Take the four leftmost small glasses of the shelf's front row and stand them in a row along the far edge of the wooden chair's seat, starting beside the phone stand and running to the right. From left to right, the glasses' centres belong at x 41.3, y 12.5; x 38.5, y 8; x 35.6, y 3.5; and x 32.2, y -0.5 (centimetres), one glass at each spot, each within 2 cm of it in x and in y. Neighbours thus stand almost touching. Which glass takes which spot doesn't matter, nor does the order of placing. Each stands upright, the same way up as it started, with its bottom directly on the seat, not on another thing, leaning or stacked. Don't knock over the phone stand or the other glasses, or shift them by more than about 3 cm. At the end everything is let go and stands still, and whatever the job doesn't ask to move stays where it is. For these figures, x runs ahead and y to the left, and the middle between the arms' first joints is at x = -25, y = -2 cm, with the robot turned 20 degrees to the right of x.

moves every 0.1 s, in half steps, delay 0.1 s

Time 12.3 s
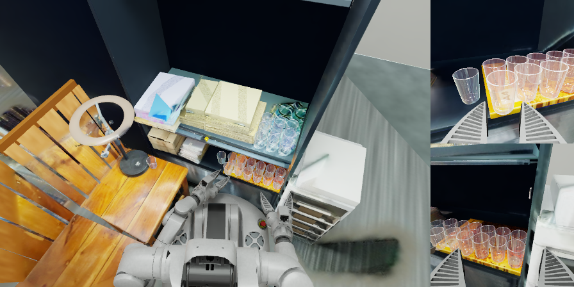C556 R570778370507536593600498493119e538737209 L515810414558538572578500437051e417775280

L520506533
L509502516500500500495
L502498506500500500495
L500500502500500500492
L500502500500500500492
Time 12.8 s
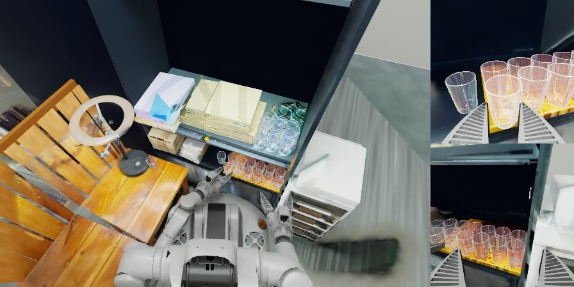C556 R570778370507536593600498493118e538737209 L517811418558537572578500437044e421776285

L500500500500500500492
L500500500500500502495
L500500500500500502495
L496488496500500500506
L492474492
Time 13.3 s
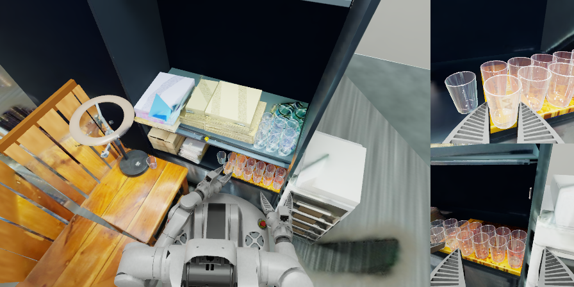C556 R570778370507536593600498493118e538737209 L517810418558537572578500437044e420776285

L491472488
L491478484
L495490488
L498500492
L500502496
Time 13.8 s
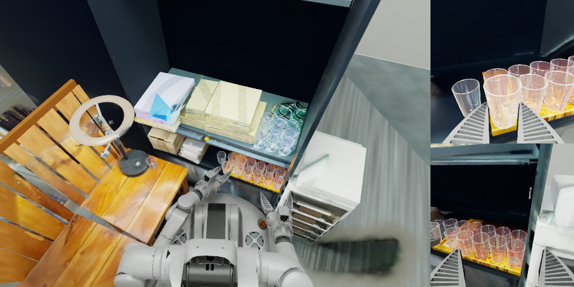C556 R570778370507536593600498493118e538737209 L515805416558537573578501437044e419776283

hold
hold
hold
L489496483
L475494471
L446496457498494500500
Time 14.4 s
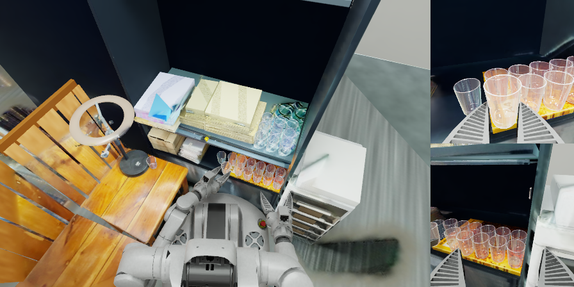C556 R570778370507536593600498493118e538737209 L513804414558537573578501437044e417774279

L422494450498490500500
L398502465498484500500
L383506484500478500500
L378508502500472500500
L381508514498472500500
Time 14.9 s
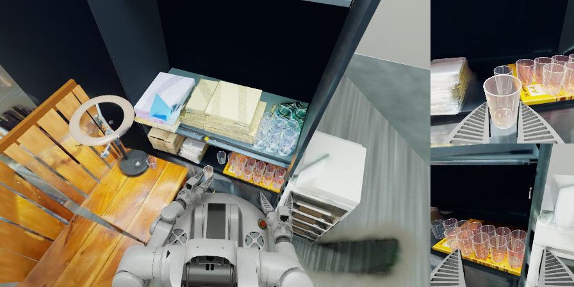C556 R570778370507536593600498493118e538737209 L485804409544537581588501452044e412770263

L381506520498470498500
L379506522500470498500
L379506522500470498500
L377508524500470498500
L381510526500470498500
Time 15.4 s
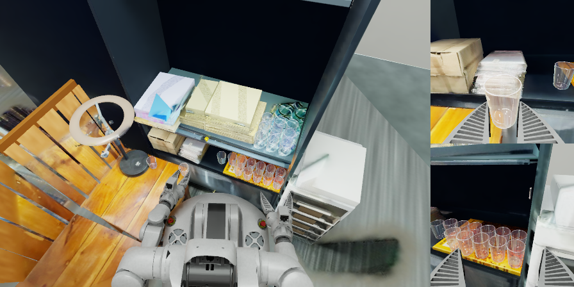C556 R570778370507536593600498493118e538737209 L452805415521537590597500477044e415769256

L385510526500470500500
L406514535500476500500
L426522540500482498500
L444524543500486498500
L456522544502490500500
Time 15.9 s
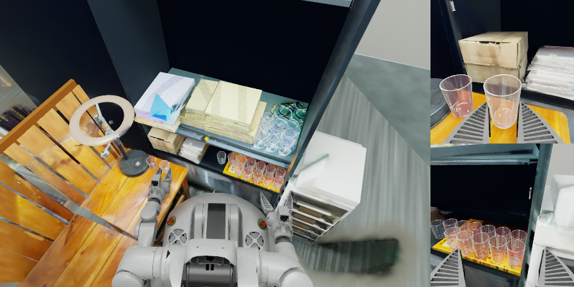C556 R570778370507536593600498493118e538737209 L429811423504539592600500496044e419772258

L474516531502494500500
L485510517
L494504510502498500514
L496500506502500500505
hold
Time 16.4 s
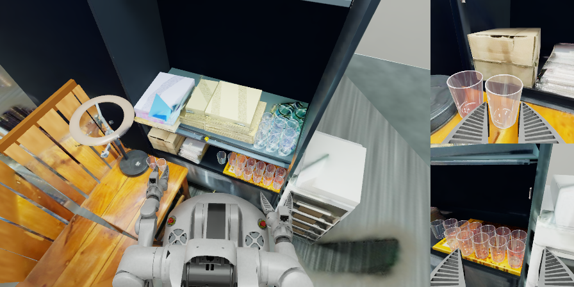C556 R570778370507536593600498493118e538737209 L426814427501538593600500499051e419773262

L498498502
hold
L498498502
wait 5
L501492484
L500486466
L505480436
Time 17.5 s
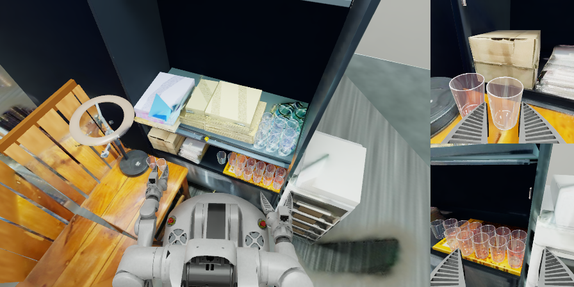C556 R570778370507536593600498493118e538737209 L425811425501536593600500499049e419772259

L510476414498504500500
L548480424496518498500
L585488442496532498500
L602494467498542500505
L605496483500544500505
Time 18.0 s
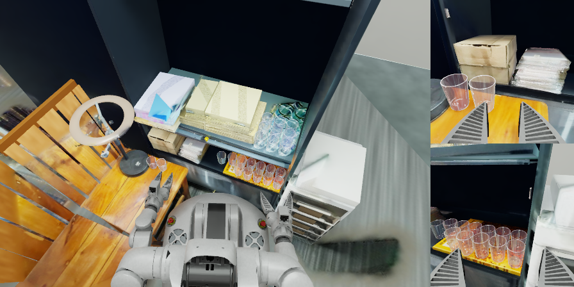C556 R570778370507536593600498493118e538737209 L440806410520537591598499478050e414766250

L606494493500544502500
L610492495500544500500
L610492495500546500500
L608492497500544500500
L608488499502544500500
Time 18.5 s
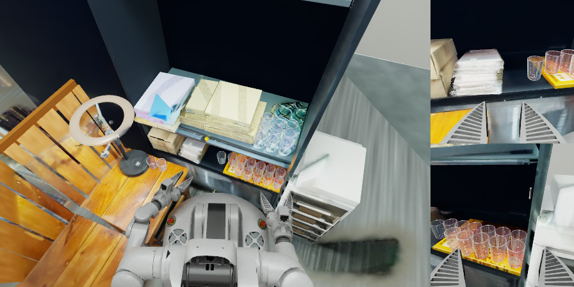C556 R570778370507536593600498493118e538737209 L466805408551538577583499445052e403764259

L608488499502544500500
L606486499502544500500
L604484501502544500500
L610486507502544500500
L614486512502542500500
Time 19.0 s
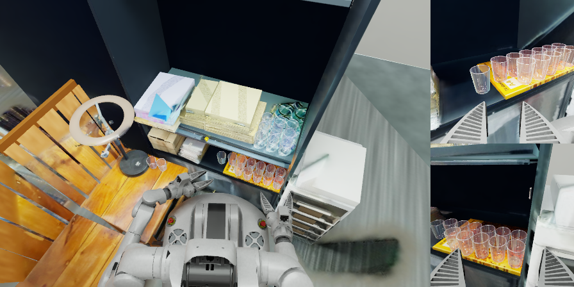C556 R570778370507536593600498493118e538737209 L495804406578538550554499416052e397764282

L601490525504530500500
L590498535504518500500
L565500527502508500500
L541498522
L521500511
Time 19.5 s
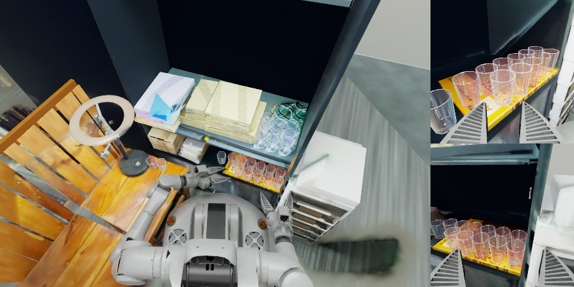C556 R570778370507536593600498493118e538737209 L518804410586537534536500407052e403765305

L508500504
hold
L502504498
L502506498
L502504498
hold
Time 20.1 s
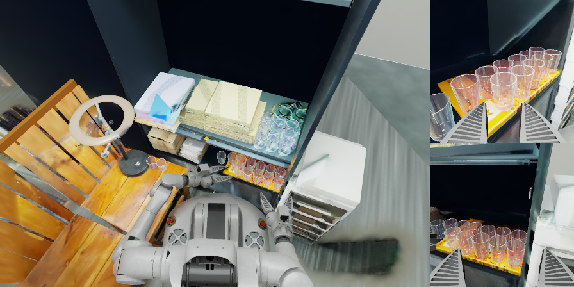C556 R570778370507536593600498493118e538737209 L519804411586537534537500407052e406765307

hold
L518510507
L535518514
L551518525
L559516529
L547508524
L533502518
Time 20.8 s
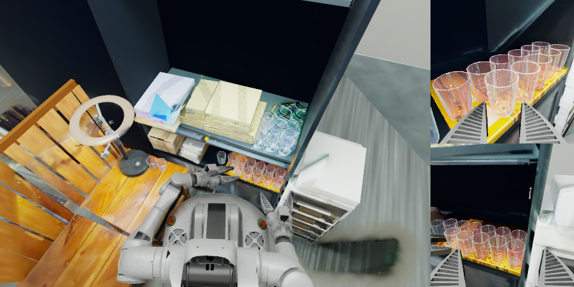C556 R570778370507536593600498493118e538737209 L529811414586538534537499407052e411767312

L515498511502502498495
L506496506502502498495
L502494502502500500492
L502494500500500500492
L502496498500500500492
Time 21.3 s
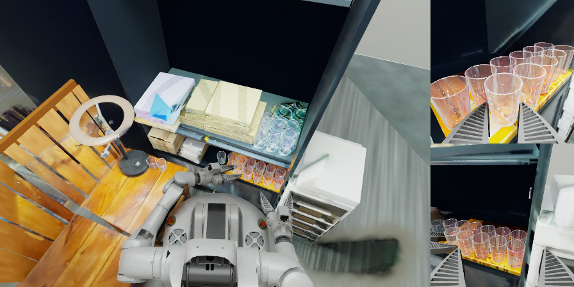C556 R570778370507536593600498493118e538737209 L532811417586538534537500407044e414767314

L500500498500500500492
L500500500500500500495
L500498500500500500495
L496484498500500500506
L490472496
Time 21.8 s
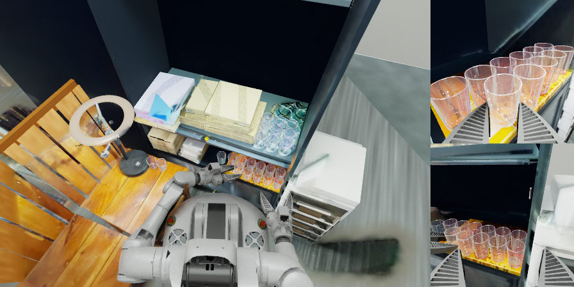C556 R570778370507536593600498493118e538737209 L532810416586538534536500407044e413767314

L484472495
L484478493
L490488494
L496496496
hold
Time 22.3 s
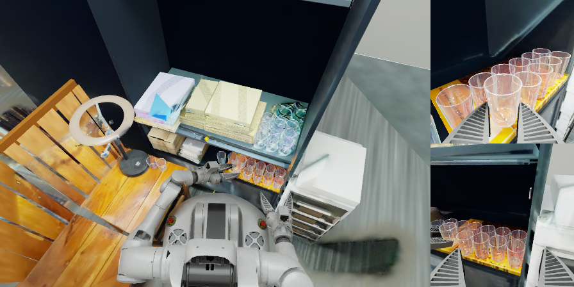C556 R570778370507536593600498493118e538737209 L530805415586538534536501407044e411766313

hold
hold
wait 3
L482496493
L465494488
L431496479500492500500
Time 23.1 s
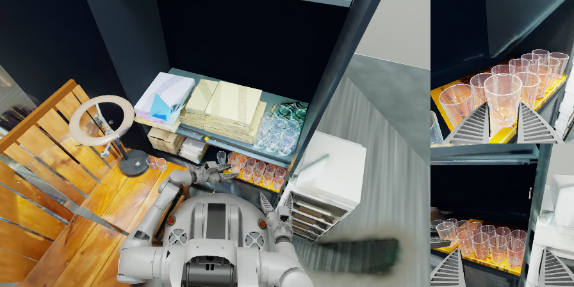C556 R570778370507536593600498493118e538737209 L526804414586537534537500407044e408766308

L403494473500486500500
L393508475498474502500
L393514485498462502500
L401518485498456500500
L410520490496456500500
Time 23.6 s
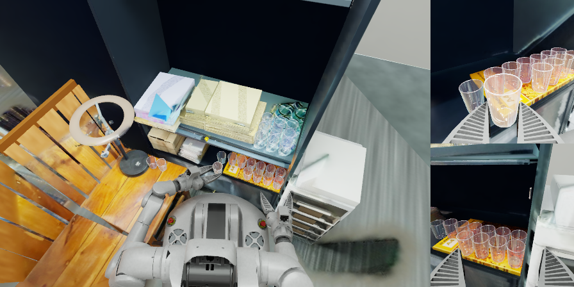C556 R570778370507536593600498493118e538737209 L501802413576537554557502418044e401766289

L412518492496456500500
L408516497498456500500
L408516497498456498500
L408514499498454500500
L408512501498454500500
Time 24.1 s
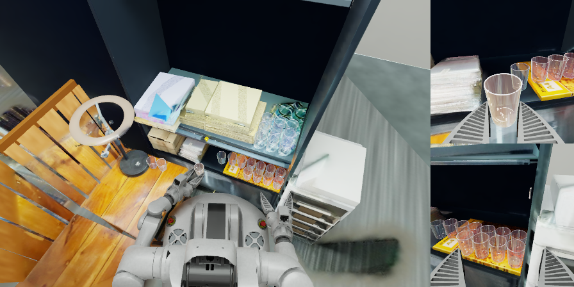C556 R570778370507536593600498493118e538737209 L474805414545537581587500451044e408768264

L406510503500454500500
L404510505500454500500
L408506505500456498500
L417512518500464498500
L424520530502470500500
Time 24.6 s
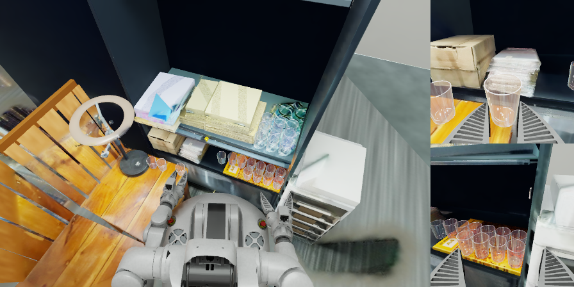C556 R570778370507536593600498493118e538737209 L450808415512538592599499487044e420771255

L436524541502478502500
L450524546502486500500
L468518534502494500500
L485512519
L498504510502498500514
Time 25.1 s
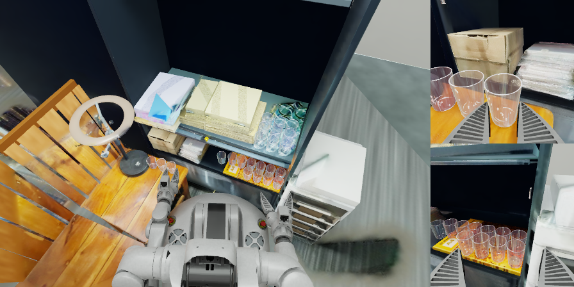C556 R570778370507536593600498493118e538737209 L439814422502538593600500498044e424773259

L500498506502498500505
L502498504
L500498504
L500498504
L500496504
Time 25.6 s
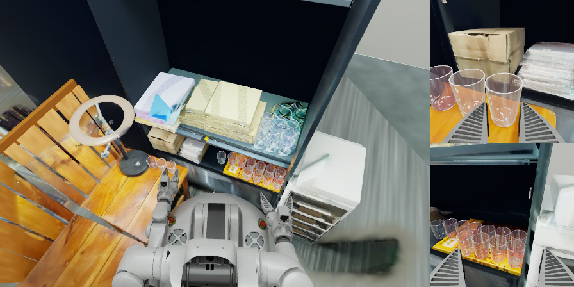C556 R570778370507536593600498493118e538737209 L439814423501537593600500499050e425773259

hold
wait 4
L501494482
L500486464
L505476434500502500500
L510472414498504500500
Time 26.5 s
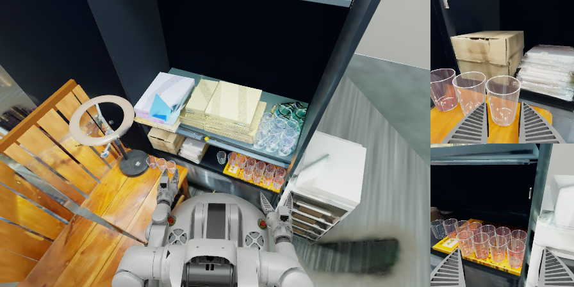C556 R570778370507536593600498493118e538737209 L440811419501536593600500499050e424772256

L552478422498520500500
L591484440498534500500
L614488462498542500504
L623490474498546500500
L625494480498548500500
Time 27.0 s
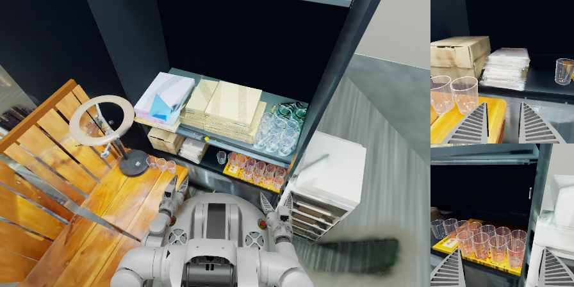C556 R570778370507536593600498493118e538737209 L459806405524537590597500474051e417766246

L627490486500546500500
L625490486500546502500
L623490486500546500500
L621490488500546500500
L619490488500546502500
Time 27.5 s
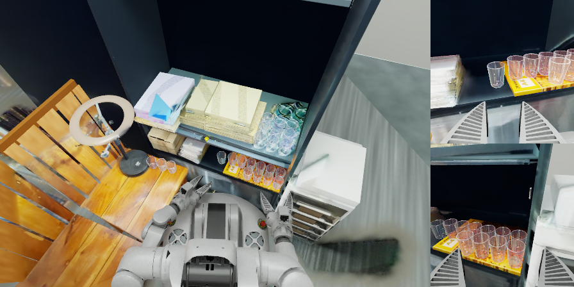C556 R570778370507536593600498493118e538737209 L496803400562537569575499434052e407767264

L620488494500544502500
L624490500500544500500
L609496517502532500500
L594500533502520500500
L565500531502508500500
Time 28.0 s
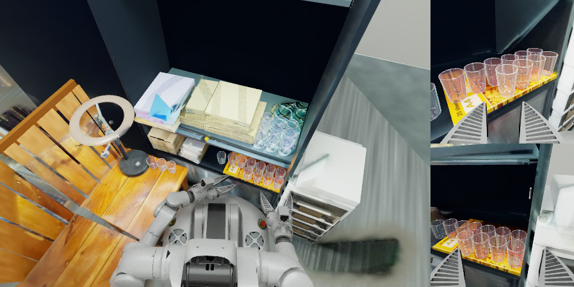C556 R570778370507536593600498493118e538737209 L526804399581538545549499413052e407770288

L537498528
L517500515
L504500506
hold
hold
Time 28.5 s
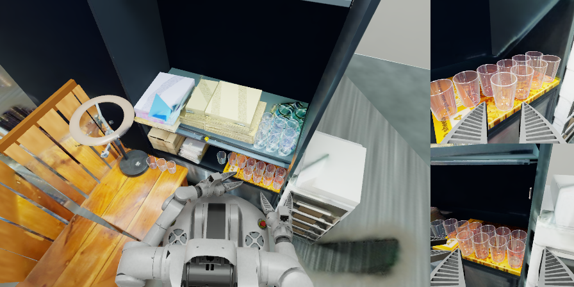C556 R570778370507536593600498493118e538737209 L531804403581537545549500413052e412771297

hold
L510506506500504500500
L519512511
L533514522500506500500
L543516526
L543512528
L543512526
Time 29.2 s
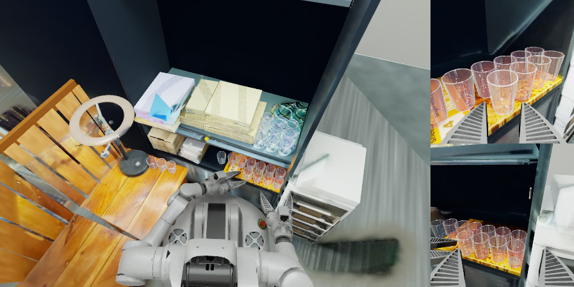C556 R570778370507536593600498493118e538737209 L539809407582538542546499411052e416772303

L531508520
L519502513
L508498506502502500495
L504498502500502500495
L502498500500500500492
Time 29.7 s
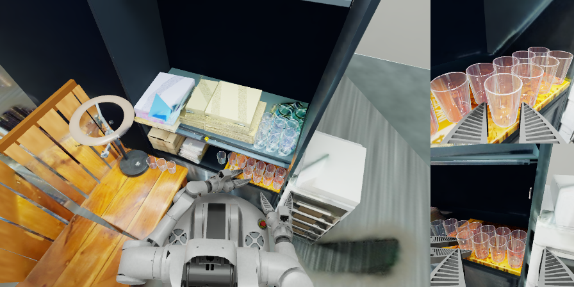C556 R570778370507536593600498493118e538737209 L544810410583538542545500411047e420772307

L500500498500500500492
L500500498500500500492
L500500498500500500495
L500500498500500500495
L496488496500500500506
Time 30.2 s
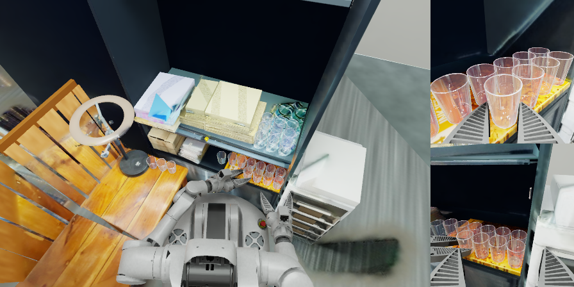C556 R570778370507536593600498493118e538737209 L544810410582538542546500411044e419772307

L490474494
L484472493
L484478493
L492488494
L498494496
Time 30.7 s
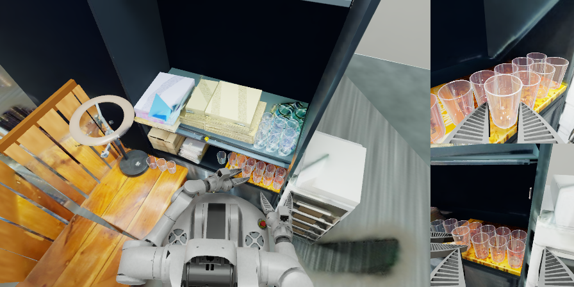C556 R570778370507536593600498493118e538737209 L542805409582538543546501411044e418772306

L500498498
hold
hold
L480496491
L461494482
L427494472500492500500
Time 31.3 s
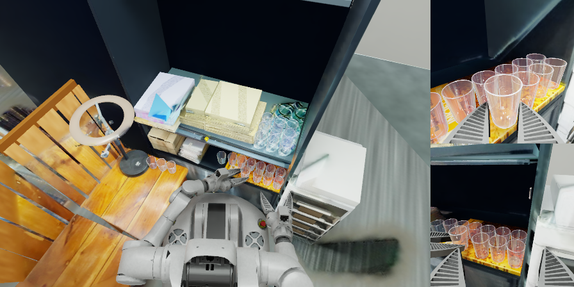C556 R570778370507536593600498493118e538737209 L539804408582537543546501411045e416771303

L400494465500484500500
L385506472498470500500
L385514484496460500500
L392516491496456500500
L396516497498454500500
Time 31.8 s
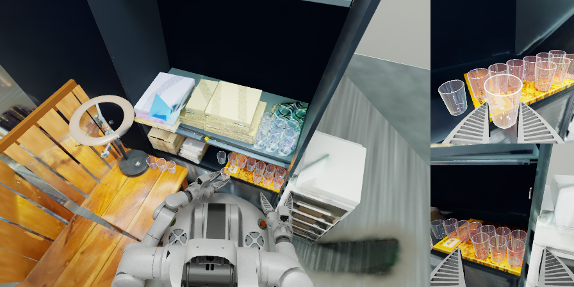C556 R570778370507536593600498493118e538737209 L509802405567537565569501428045e409771278

L396516503498452500500
L396512505498454498500
L396508507500454498500
L393506509500452498500
L393506509500452498500
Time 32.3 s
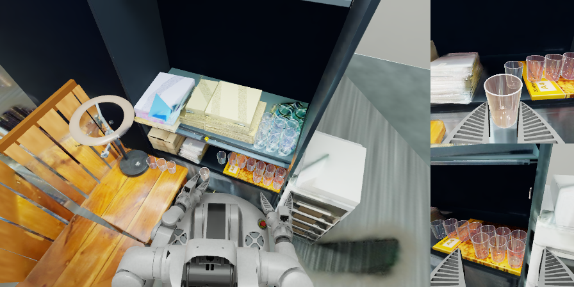C556 R570778370507536593600498493118e538737209 L483805407538538585591500459045e416770258

L391506511500452498500
L401512521500460498500
L410520532500466498500
L430526541500476500500
L448524545502486500500
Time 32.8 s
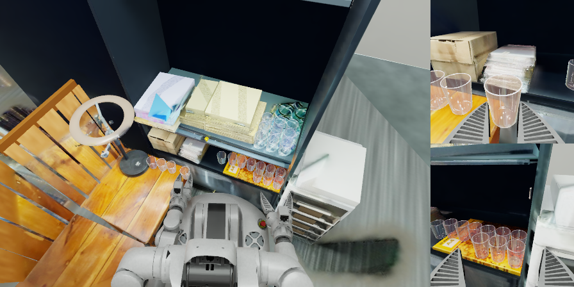C556 R570778370507536593600498493118e538737209 L457811413505538592600499495044e428772252

L468518536502492500500
L487512521
L495504512502500500514
L498500506502500500505
L500498504
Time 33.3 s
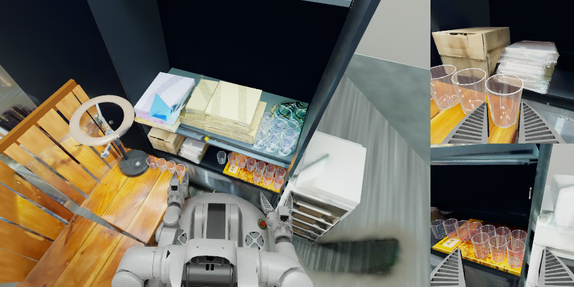C556 R570778370507536593600498493118e538737209 L452814417502538593600500498052e429773256

L498496504
L498498502
L500498502
hold
hold
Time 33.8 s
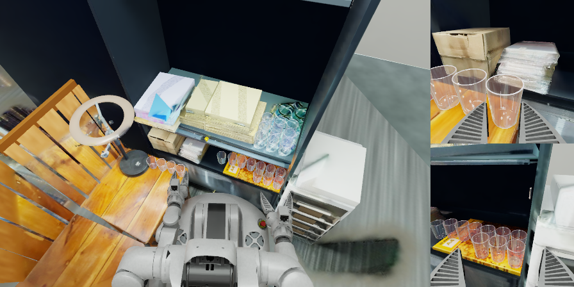C556 R570778370507536593600498493118e538737209 L452814418502537593600500498050e429773255

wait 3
L499492482
L500484462
L499474432
L498468414
L497460408
L497454408
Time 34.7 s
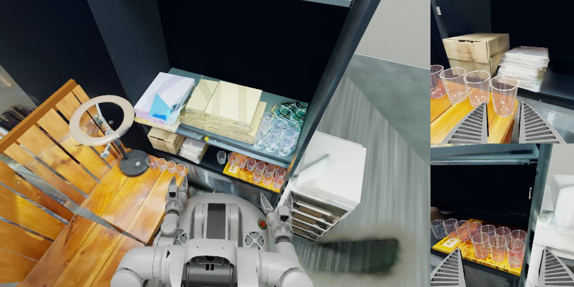C556 R570778370507536593600498493118e538737209 L452805403502537593600499498050e428767242

L495464430498500502540
L496478452498500502540
L499490476500500502531
L498498490500500502514
L498500496500500502507
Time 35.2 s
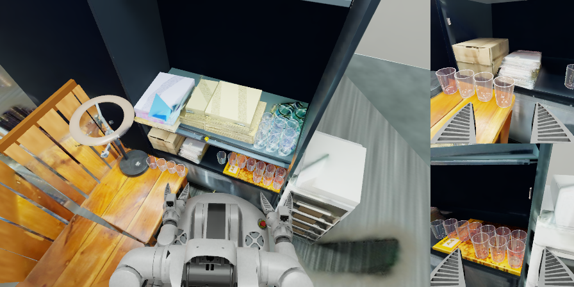C556 R570778370507536593600498493118e538737209 L452800393502537593600499498094e427759232

hold
hold
hold
hold
hold
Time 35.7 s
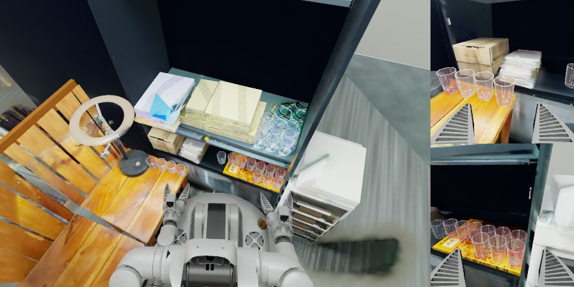C556 R570778370507536593600498493118e538737209 L452800392502537593600499498097e427759231

hold
hold
hold
hold
hold
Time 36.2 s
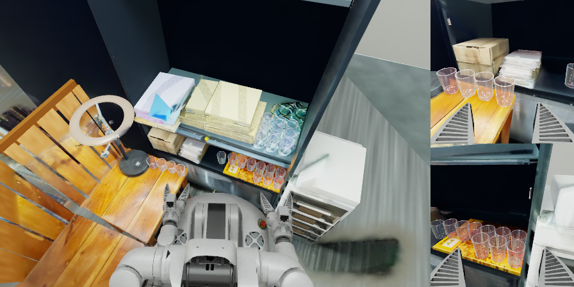C556 R570778370507536593600498493118e538737209 L452800392502537593600500498097e427759231

hold
hold
hold
hold
hold
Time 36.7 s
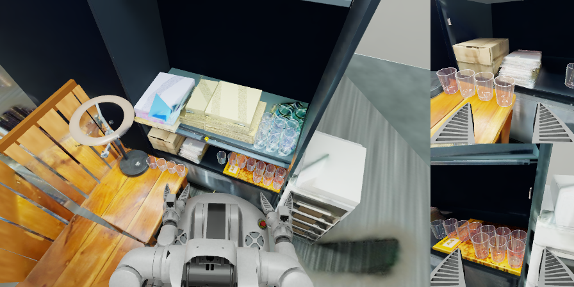C556 R570778370507536593600498493118e538737209 L452800392502537593600500498097e427759231

done
